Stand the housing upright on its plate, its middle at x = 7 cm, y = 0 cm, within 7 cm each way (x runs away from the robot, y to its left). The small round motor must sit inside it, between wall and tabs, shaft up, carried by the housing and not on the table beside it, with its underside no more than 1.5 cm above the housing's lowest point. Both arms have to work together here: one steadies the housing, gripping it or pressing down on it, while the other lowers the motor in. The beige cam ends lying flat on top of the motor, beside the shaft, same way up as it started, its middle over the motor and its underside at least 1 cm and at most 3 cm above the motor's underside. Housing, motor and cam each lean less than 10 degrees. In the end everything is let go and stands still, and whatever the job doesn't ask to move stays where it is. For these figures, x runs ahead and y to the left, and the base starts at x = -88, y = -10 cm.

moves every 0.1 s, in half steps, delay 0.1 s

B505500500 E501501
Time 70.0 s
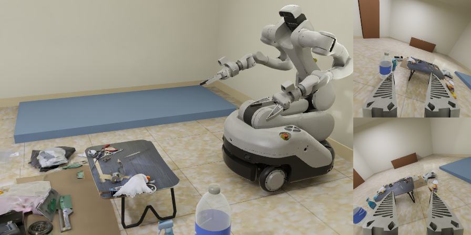C520 R543644789414538466477529593119e695623846 L605649669413534464454472584119e749605746 E500536

B510501500
B515502500
B519502500
B521502500
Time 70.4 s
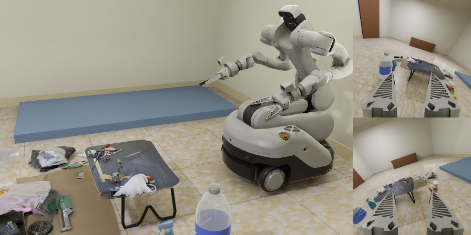C520 R542644788414538466477529593119e693623846 L603649668413534464454472584119e748605746 E500536

B521503500
B522504500
B522504500
B522504500
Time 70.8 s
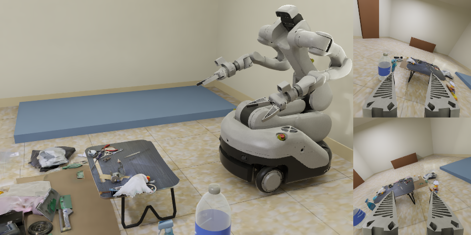C520 R537644786414538466477529593119e689623844 L599649666413534464454472584119e743605744 E500536

B522504500
B521504500
B521504500
B521504500
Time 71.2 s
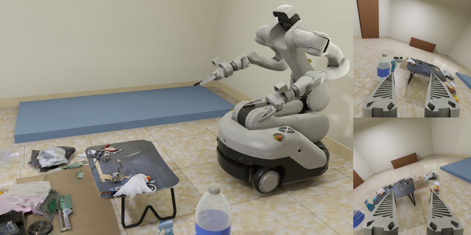C520 R533644784414538466477529593119e685623842 L594649664413534464454472584119e739605742 E500536

B522505500
B522505500
B522505501
B522504500
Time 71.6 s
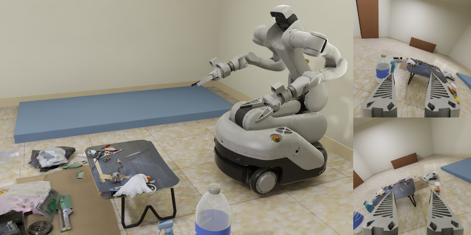C520 R529644782414538466477529593119e680623839 L590649662413534464454472584119e735605740 E500536

B522504500
B522504500
B521504500
B521504500
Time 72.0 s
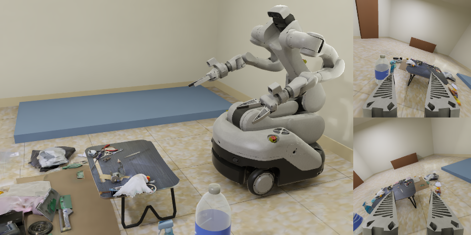C520 R525644780414538466477529593119e676623837 L586649660413534464454472584119e731605738 E500536

B521504500
B521504500
B522505500
B522505501
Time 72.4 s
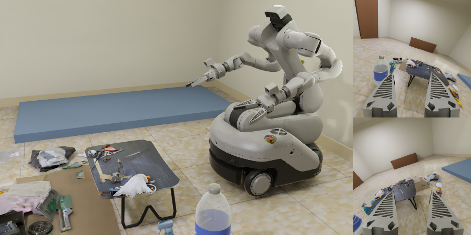C520 R520644777414538466477529593119e672623835 L582649658413534464454472584119e726605735 E500536

B522505500
B522505500
B522504500
B522504500
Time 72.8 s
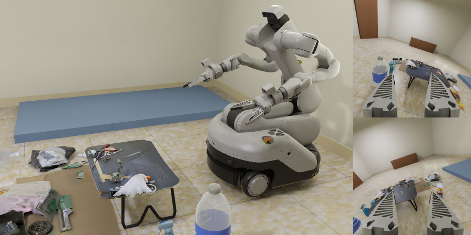C520 R515644775414538466477529593119e667623832 L577649655413534464454472584119e722605733 E500536

B522504500
B522504500
B521504500
B521504501
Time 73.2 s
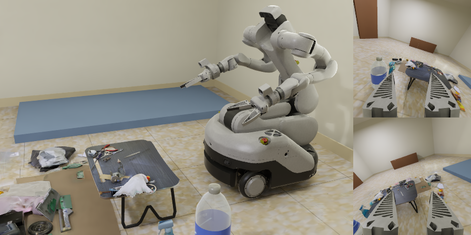C520 R512644773414538466477529593119e663623830 L573649653413534464454472584119e718605731 E500536

B521504501
B521504500
B522505500
B522505500
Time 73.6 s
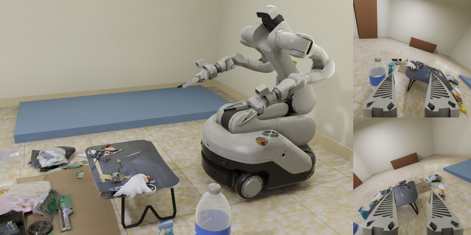C520 R507644770414538466477529593119e659623828 L568649651413534464454472584119e713605728 E500536

B522505500
B522504500
B522504500
B522504500
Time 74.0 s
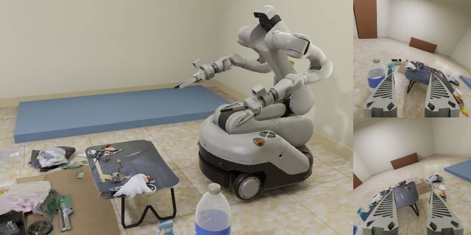C520 R502644768414538466477529593119e654623825 L564649648413534464454472584119e708605726 E500536

B522504500
B522504500
B521505501
B521505501
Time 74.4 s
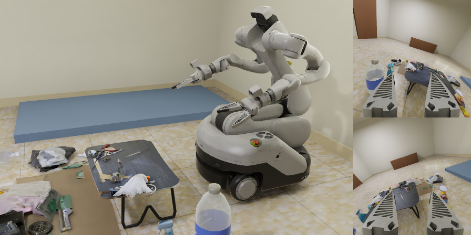C520 R498644766414538466477529593119e650623823 L559649646413534464454472584119e704605723 E500536

B521505500
B522504500
B522504500
B522504500
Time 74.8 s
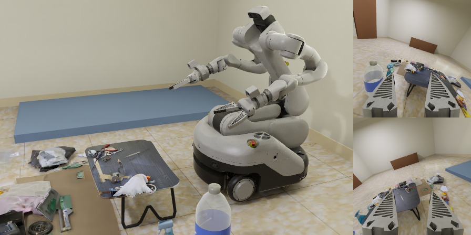C520 R494644763414538466477529593119e646623821 L556649644413534464454472584119e700605721 E500536

B522504500
B522504500
B522504500
B521504501
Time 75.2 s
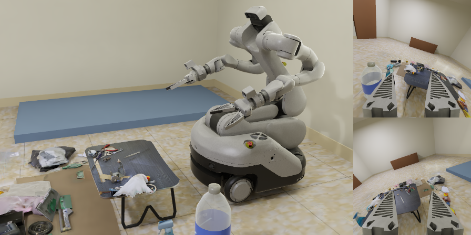C520 R490644761414538466477529593119e641623819 L551649642413534464454472584119e696605719 E500536

B521505501
B521505500
B521505500
B522504500
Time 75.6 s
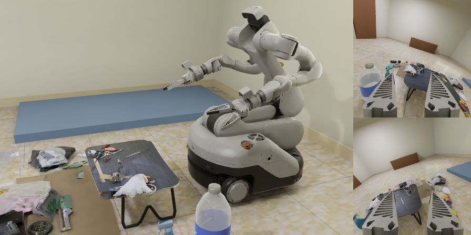C520 R485644759414538466477529593119e637623816 L546649639413534464454472584119e691605717 E500536

B522504500
B522504500
B522504500
B522504500
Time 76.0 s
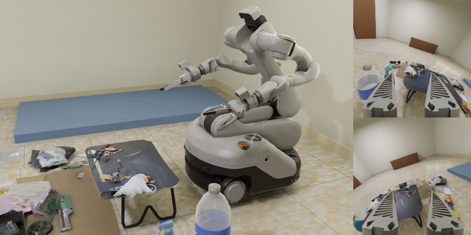C520 R481644757414538466477529593119e633623814 L543649637413534464454472584119e687605715 E500536

B522504501
B522504500
B522505500
B521505500
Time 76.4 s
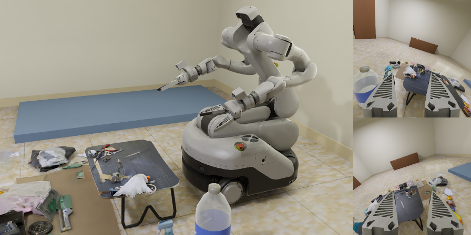C520 R476644754414538466476529593119e628623812 L538649635413534464454472584119e683605712 E500536

B521505501
B521504501
B522504500
B522504500
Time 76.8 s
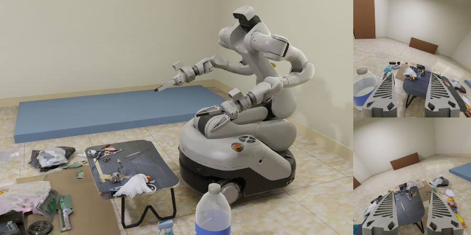C520 R472644751414538466476529593119e623623809 L533649632413534464454472584119e678605710 E500536

B522504500
B522504500
B522504500
B522505500
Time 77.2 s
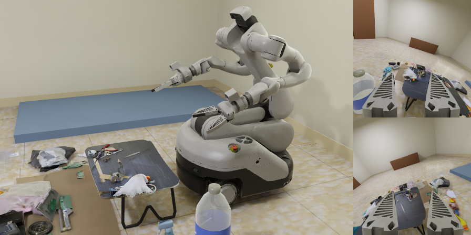C520 R468644750414538466476529593119e619623808 L529649630413534464454472584119e674605708 E500536

B521505500
B521505500
B521504500
B522504500
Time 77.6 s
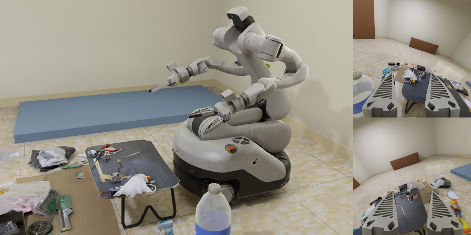C520 R463644747414538466476529593119e615623805 L525649627413534464454472584119e669605705 E500536

B522504501
B522504501
B522504500
B517504500
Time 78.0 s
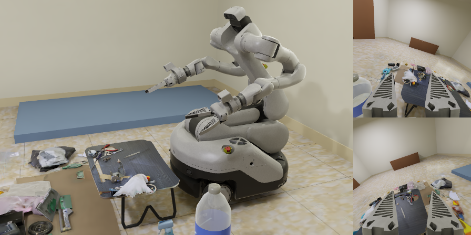C520 R458644745414538466476529593119e610623803 L520649625413534464454472584119e665605703 E500536

B512503500
B507503500
hold
hold
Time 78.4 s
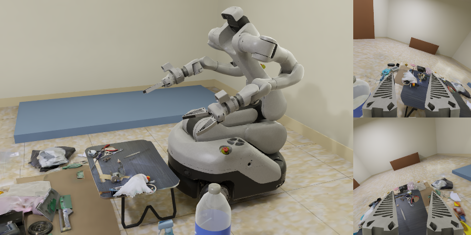C520 R456644743414538466476529593119e607624801 L518649624413534464454472584119e662605701 E500536

hold
hold
R481516484504500495460 L478514500497512497460
R461532467507500492460 L456528502493524491460
R462522466506498496460 L457522505494522493460e503550406
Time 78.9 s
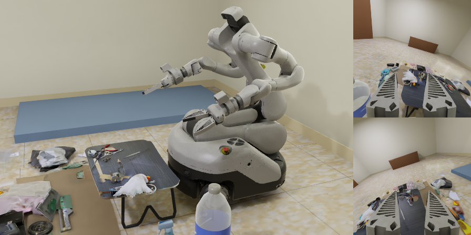C520 R455645743414540467478528593100e605626800 L517650623413535466456474586100e662606699 E500536

R459520467506498496460 L453518505493522495460e499544399
R455532461508498490468 L450532502491528490460
R462522466505498493492 L458524503494522493481
R459516467504500495500e425536466 L455520504493522495500
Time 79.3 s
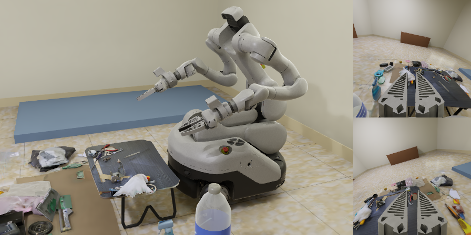C520 R447652736417547469478524595031e589638793 L508656623410539479470480593027e660617680 E500536

R455530461507500492500e416534456 L451530504492526493500
R461522467507498494500 L459522501494520493500
R459520467505498493500 L458520498492522493500
R455532461507500492500 L452528501493528491500
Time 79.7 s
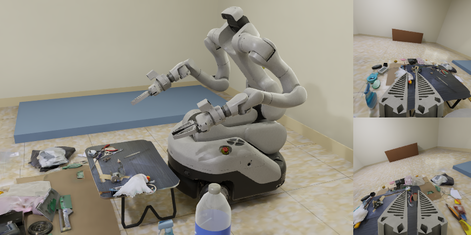C520 R439657730419551471479521596032e575644785 L500661624410542490483486597024e655624665 E500536

R464522466505500493500 L460522497494520493500
R460520469507500494500 L458520496491520494500
R455530463507498492500 L452530502490526492500
R464522466505498493500 L463524496492522493500
